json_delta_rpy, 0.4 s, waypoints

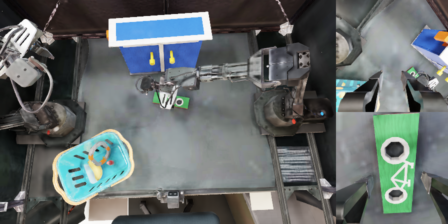R 84 -2 28, 1 2 -100, 97 -23 0, 63. L 106 347 340, 17 -20 -96, 64 -72 26, 27. Camera -182 14 814, 25 -1 -97, -5 -100 -1

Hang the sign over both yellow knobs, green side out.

{"right": {"position": {"x": -0.8, "y": -6.2, "z": -14.4}, "rotation": {"roll": -1.7, "pitch": 0.3, "yaw": 0.0}, "grip": 1.00}, "left": {"position": {"x": 0.2, "y": 0.0, "z": 0.1}, "rotation": {"roll": 0.1, "pitch": 0.0, "yaw": 0.0}}}
